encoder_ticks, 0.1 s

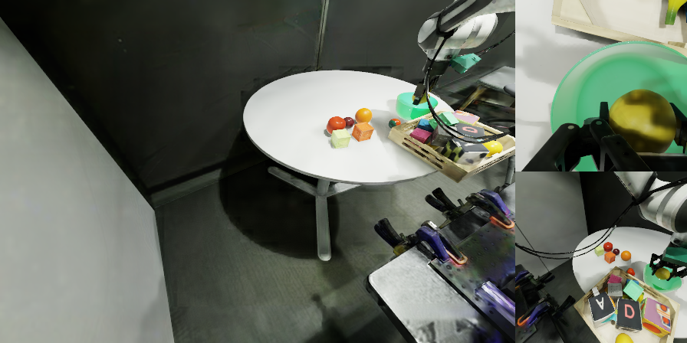R joints -26 55 -12 -73 11 125 -50, 612 -418 86, -3 0 -100, -19 98 1, 56. Camera 153 539 556, 65 -25 -72, -43 -90 -7
1756,2679,1912,1217,2175,3473,1484,56

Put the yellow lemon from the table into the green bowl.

1747,2725,1924,1240,2188,3516,1478,16
